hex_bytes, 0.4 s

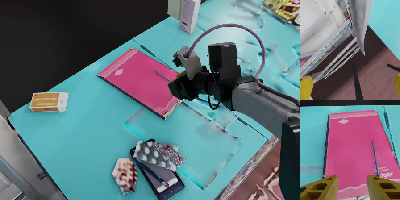R 75 589 525, -61 55 57, 68 1 73, 34. L -397 391 179, -2 90 43, 100 -1 6, 94. Camera 698, 0 79 61, 100 0 0

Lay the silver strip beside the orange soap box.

73164A6778357E884689E800800800800800800000
